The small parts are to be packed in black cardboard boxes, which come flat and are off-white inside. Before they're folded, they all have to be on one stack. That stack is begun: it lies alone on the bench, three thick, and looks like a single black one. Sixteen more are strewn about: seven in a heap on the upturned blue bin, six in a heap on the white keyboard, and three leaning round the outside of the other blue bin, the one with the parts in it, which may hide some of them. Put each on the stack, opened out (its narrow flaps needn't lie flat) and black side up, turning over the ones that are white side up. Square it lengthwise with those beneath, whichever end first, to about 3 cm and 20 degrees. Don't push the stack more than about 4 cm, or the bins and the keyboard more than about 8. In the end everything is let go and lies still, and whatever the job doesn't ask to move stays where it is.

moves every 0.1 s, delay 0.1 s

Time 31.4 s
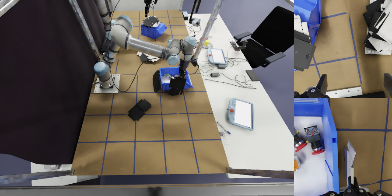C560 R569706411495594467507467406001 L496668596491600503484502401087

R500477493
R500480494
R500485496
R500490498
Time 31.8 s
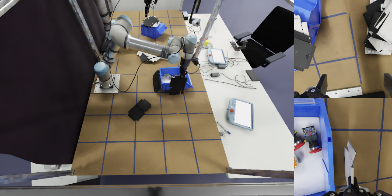C560 R569701409495594467507467406001 L496668596491600503484502401087

R499494499
R499496500
R499497500
hold
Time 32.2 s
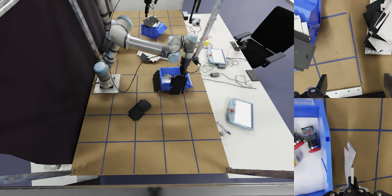C560 R569700409495594467507467406001 L496668596491600503484502401087

hold
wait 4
R498501498500501500499
R492502490502506501499
R483502478504514501499
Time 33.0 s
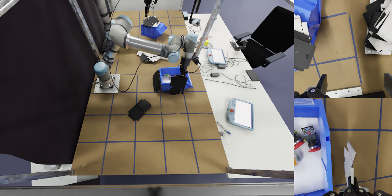C560 R569699409496594467506467406001 L496668596491600503484502401087

R470503464507523502499
R457502451510533502499
R444500440512543503499
R431497433514552504499
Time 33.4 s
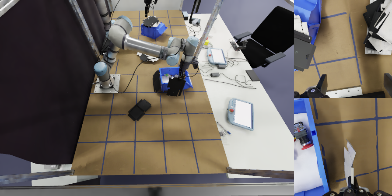C560 R563700401489596473491472404001 L496668596491600503484502401087

R419494430516561506499
R409490431517568508499
R402485434517574510499
R398479440517578512499
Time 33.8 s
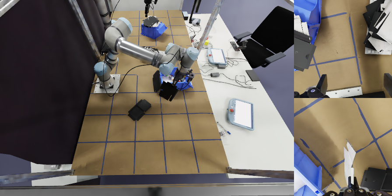C560 R545699384477597494447482417001 L496668596491600503484502401087

R397473447518581515499
R399467454518583517499
R403462462519583519499
R409458469519581521499
